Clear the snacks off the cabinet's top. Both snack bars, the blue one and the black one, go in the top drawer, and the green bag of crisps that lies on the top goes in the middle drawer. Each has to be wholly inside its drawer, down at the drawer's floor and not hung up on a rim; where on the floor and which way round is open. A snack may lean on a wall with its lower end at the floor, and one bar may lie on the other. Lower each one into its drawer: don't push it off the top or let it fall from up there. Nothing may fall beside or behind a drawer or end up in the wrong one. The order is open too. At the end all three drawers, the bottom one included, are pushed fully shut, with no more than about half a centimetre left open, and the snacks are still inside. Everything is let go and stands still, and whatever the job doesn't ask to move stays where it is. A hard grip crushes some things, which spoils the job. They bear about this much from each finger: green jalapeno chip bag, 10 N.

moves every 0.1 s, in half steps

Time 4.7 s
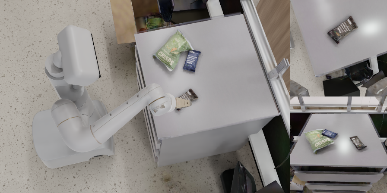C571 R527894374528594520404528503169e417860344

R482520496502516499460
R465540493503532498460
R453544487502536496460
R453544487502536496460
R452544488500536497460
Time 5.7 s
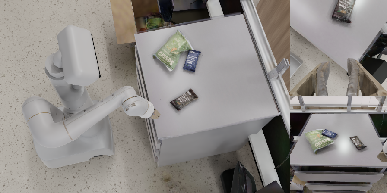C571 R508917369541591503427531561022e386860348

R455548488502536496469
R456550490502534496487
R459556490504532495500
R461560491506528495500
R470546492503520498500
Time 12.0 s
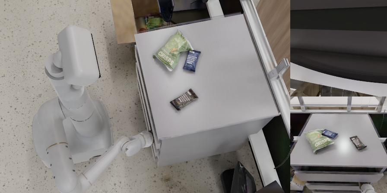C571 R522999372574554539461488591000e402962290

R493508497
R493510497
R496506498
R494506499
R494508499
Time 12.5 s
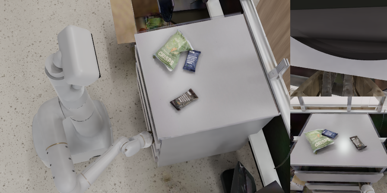C571 R521999372575554539461488591000e401963290

R493510497
R494508499
R493510497
R490514497
R500500500500500500500
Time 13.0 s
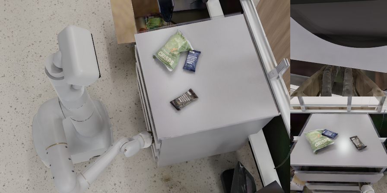C571 R521999372575553539460488591000e401963290

hold
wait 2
R493506497499500506500
R490510497498502511500
R482514496496500515500
R475516496496500518500
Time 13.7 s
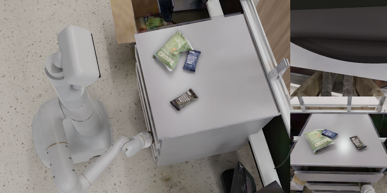C571 R520999371571558538462487591000e403958290

R465520493494500522500
R460524492494500526500
R442526488492500533500
R424528484489500540500
R413528482490500541500
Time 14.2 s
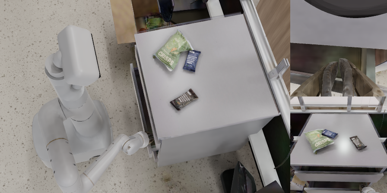C571 R509999370554577535466482592000e408941292

R412528480490498541500
R444522484493498525500
R445516483492500523500
R435510485492500530500
R457504489492498520500
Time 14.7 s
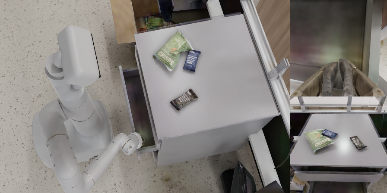C571 R493999366531590530471478593000e411927295

R453506487494498522500
R439508487492500530500
R453508487494500522500
R448508486494500522500
R435506485492500530500
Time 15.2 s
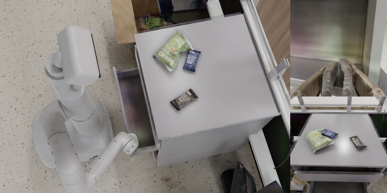C571 R481999364510596526476477594000e414920297

R452506488494500522500
R449506488495500524500
R436504487495500531500
R452504488495498521500
R452504485495500511500
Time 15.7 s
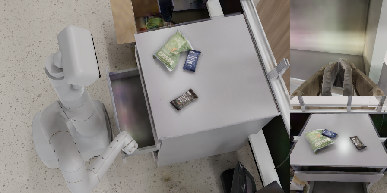C571 R468999361490597521480477595000e417916299

R443502487497500507500
R438500486
R435502485
R452502488
R467500492
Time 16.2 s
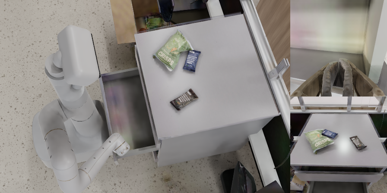C571 R455999358488597521481477595000e408912300

R496470501
R517442507
R537414513
R543398518
R530436511
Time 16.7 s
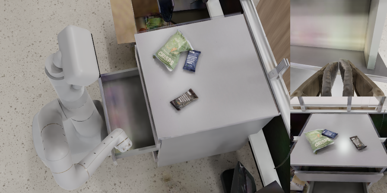C571 R459999361487597521481477595000e404901307

R513480501
hold
hold
R508452504499496496540
R514406509498494494540
R523384508496494491540
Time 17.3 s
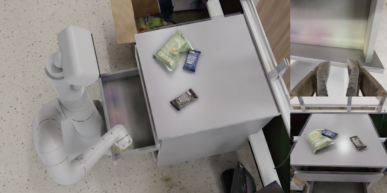C571 R461999363488597520477478595037e398893314

R522384506496494491540
R520384508496494491540
R519384509496494491540
R519384509497494492540
R520384508497494492540
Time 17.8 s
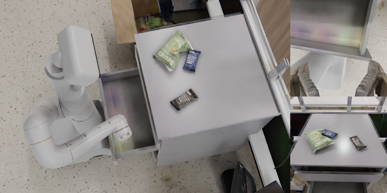C571 R465983365493598518470481593113e385878332

R520386510496492491534
R518386512496492491518
R518386512496494491506
R520386510496494491500
R518386512495494494500
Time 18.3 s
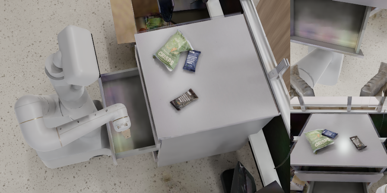C571 R469954368498599515462485591138e376868350

R519386513497494492500
R525388521496492491500
R528392529496492491500
R541404549496490491500
R547416562497490490500
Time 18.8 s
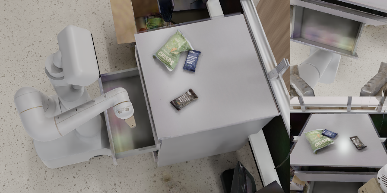C571 R476927376504599512455490589138e378864357

R547444565499490491500e544490486
R542466561498492494500
R539474561496492495500
R525484538499494496500
R528494542500494497500
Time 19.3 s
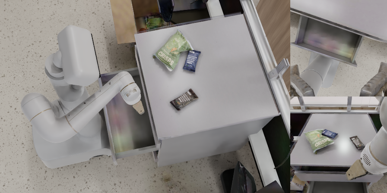C571 R485919389507599511450494586138e389864352

R536496553499494496500
R541498567499492496500e569498480
R527498544e543494494
R526498543499494496500
R534500554499496496500
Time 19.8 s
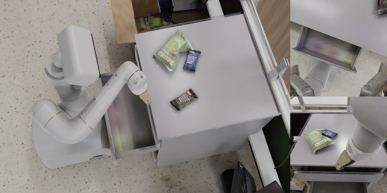C571 R494919402510599510447497584138e403864348

R540500565499494496500
R527502544500494497500
R526502543500494497500
R536500553499496496500e570500504
R540502565500492497500e581500510
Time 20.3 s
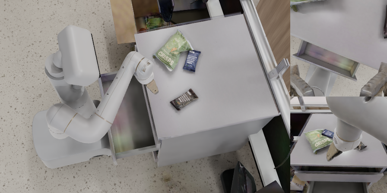C571 R502919415513599510443499582138e421866346

R526500546
R526498546500496497500
R536500553499496496500
R540504565499494496500
R527504544
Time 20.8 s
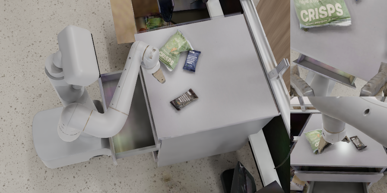C571 R510919427516598509440502580138e438867349

R526502546500496500500e544496527
R536500553499496498500e555494535
R538496566498494494500
R524500544499496496500
R526504546500496497500
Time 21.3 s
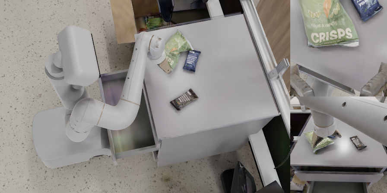C571 R518919439518598509437505578138e451868356

R537502555500496497500
R538504566499494498500e557502548
R524504544e529494536
R523498545499496496500
R534498554501494494500
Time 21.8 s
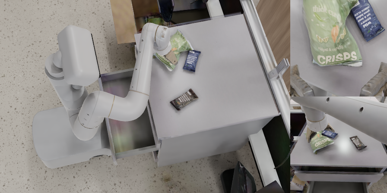C571 R526919452521597508435507575138e461869365

R536504563500494497500
R526506543
R521510536499498498500e517496534
R521512532e511492532
R515508531
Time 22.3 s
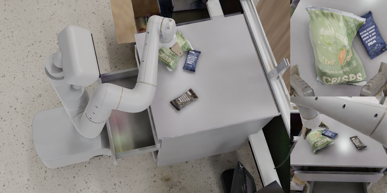C571 R532921462522597508433509574138e469870374

R513506525
R514508519502498499500
R512508516
R509506513e499490516
R508506514e496488518
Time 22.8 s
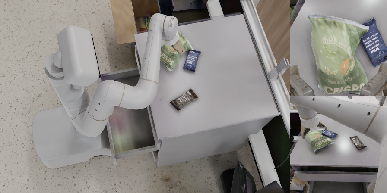C571 R535923466522597509433508573138e471870378

R505500511
R505500511
R505502511
R504502509
R502502506
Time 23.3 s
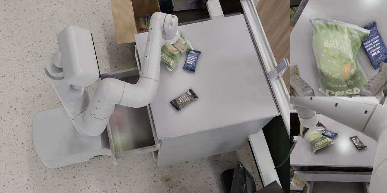C571 R536923467522597509432509573138e472869380

R502500503e495492506
Re495492506
hold
hold
hold
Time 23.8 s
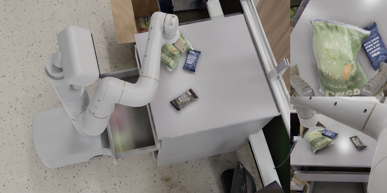C571 R536923468522597509432509573138e471869381

hold
R500522500495500496484
R500538500493502493484
R498538501493502493491
R497520502
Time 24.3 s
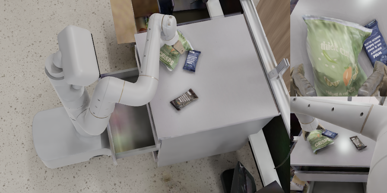C571 R537929467526596504434515574123e471868381

R498518504498500497500
R500520503496502495500
R497520502e493490510
R498516504496500498500e493490510
R500508500
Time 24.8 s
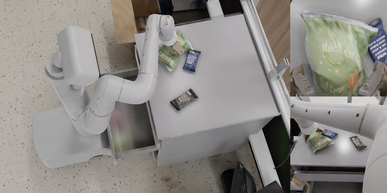C571 R536933468529596501435519574123e471867383

R500510500
R502510499498500497500
R502512499
R498510501
R498504501
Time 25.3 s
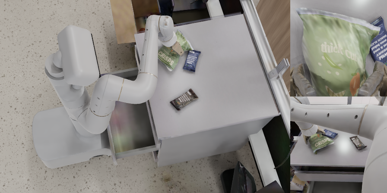C571 R537936468530595500435521573123e471867383

hold
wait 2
R498502501499502498495
R498502501499502498495
R498500501500500500495
R500498500500500500495
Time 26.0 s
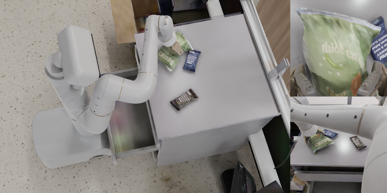C571 R537936468531595500436521574117e471867383

R500500500500500500495
R500500500500500500495
R500500500500500500495
R500500500500500500495
R500500500500500500495
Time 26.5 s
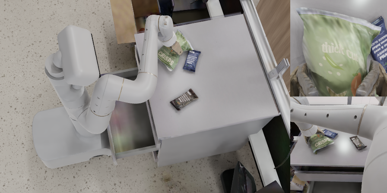C571 R537936468531595500436521574109e471867383

R500500500500500500495
R500500500500500500495
R500500500500500500495
R500500500500500500495
R500500500500500500495
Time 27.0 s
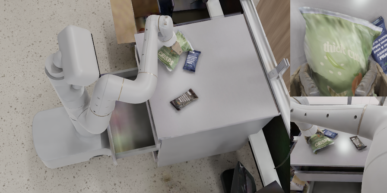C571 R537936468531595500436521574101e471867383

R500500500500500500495
R500500500500500500495
R500500500500500500495
R500500500500500500495
R500500500500500500495
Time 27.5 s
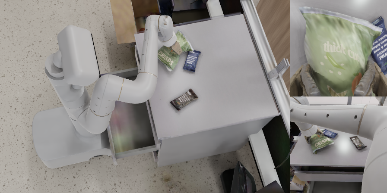C571 R537936468531595500436521574095e471867383

R500500500500500500495
R500500500500500500495
R500500500500500500495
R500500500500500500509
hold
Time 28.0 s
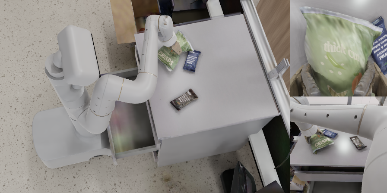C571 R537936468531595500436521574094e471867383

hold
hold
R500500500500500500507
hold
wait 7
R500492500
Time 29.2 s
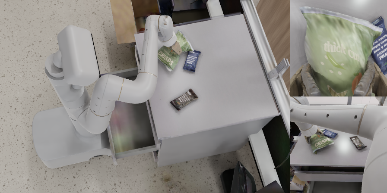C571 R537936468531595500436521574094e471867383

R500484500
R500464500
R499448498502500503500
R491436494513496511500
R485432489519494516500
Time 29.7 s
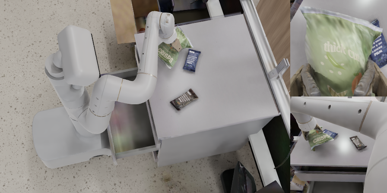C571 R534925468525597505432513572094e469867382

R497454485511498509500
R504484492
Re494494502
Re494494502
hold
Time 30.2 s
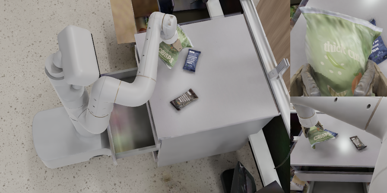C571 R534921466522597508432510573094e467866380

hold
hold
R501500494e496498495
R502500482500498500500e493498487
R500500466500494503500e487498475
R498498447500492503500e479496464
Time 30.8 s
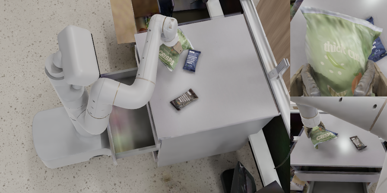C571 R534921461521597509429509570094e465865376

R497498431500490503500e470496452
R493496416498488504500e463496445
R491496405498486504500e454496440
R485496397500484503500e443496435
R476494389500484503500e432494433
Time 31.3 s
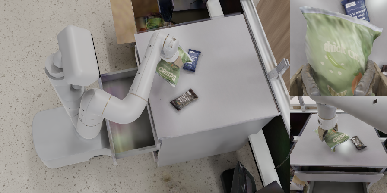C571 R532920439517598510419508558094e454864362

R467492386498482501500e423494435
R460492386498480501500e414494439
R452494386500480503500e404492446
R445494389500480500500e396492455
R437492395500478500500e387492463
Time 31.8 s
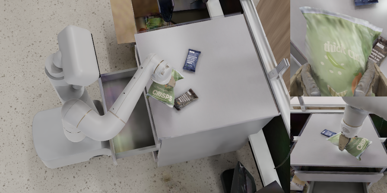C571 R519919411513598512408507539094e431863348

R430492403500478500500e384492476
R427494412499478498500e381494490
R421496421499478496500e381494502
R422498433499478496500e383494513
R422498440499480498500e393494526
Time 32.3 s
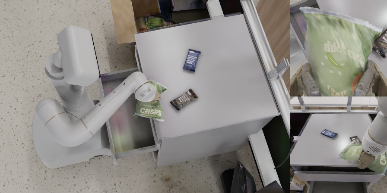C571 R500918391512598515402509516094e402861348

R426500452499480498500e401496534
R429502463498480497500e407498545
R433504472498482497500e414498552
R439506477500484497500e425498557
R445506483500484497500e436498559
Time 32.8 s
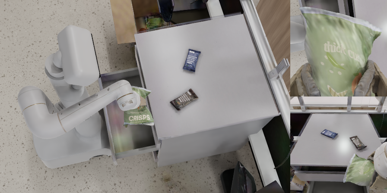C571 R483918384511598516401512495094e381860360

R452508488499486498500e446498559
R458508493499488498500e458498555
R465508496500490500500e468498551
R472508498499492498500e474498543
R479506498500494500500e481498536
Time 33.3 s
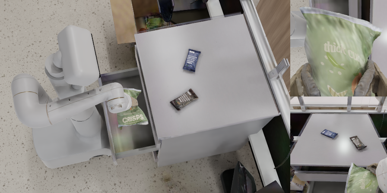C571 R473920383510598517402513484094e371859372

R486504498497496500500e489500525
R493502500e493500515
R496502498e497500507
hold
hold
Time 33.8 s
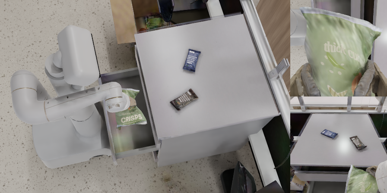C571 R472921383511598516402513483094e369859376

hold
hold
R500532500
R501562502
R497572502501498502500
R497570502
